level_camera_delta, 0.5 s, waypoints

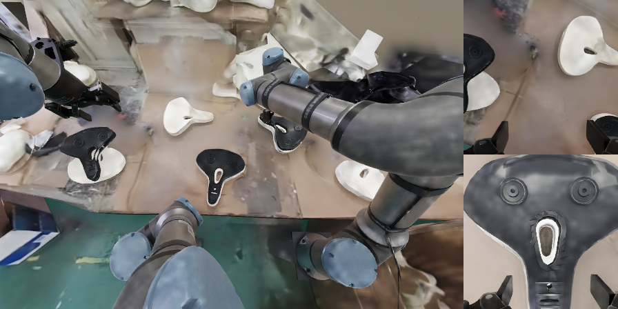R 214 651 541, 23 97 -10, -62 6 -79, 88. L -383 381 334, 0 97 25, 94 -9 32, 87. Camera 759, 0 89 46, 100 0 0

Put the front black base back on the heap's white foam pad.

R504516498500499500460 L500500500500500500501
